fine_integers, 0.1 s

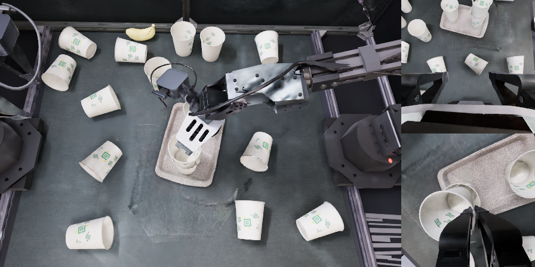R -3 -12 136, 5 31 -95, 82 -55 -13, 1. L 14 272 279, 0 -48 -88, -100 -2 1, 63. Camera -244 0 711, 40 -5 -92, -2 -100 5
-252,-1198,13566,-25502,-13287,-2782,133,1388,27196,27873,19598,-19177,4912,6340

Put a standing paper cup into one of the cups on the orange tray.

20,-1654,10918,-25822,-13286,-2590,0,1410,27213,27852,19604,-19183,4921,6340
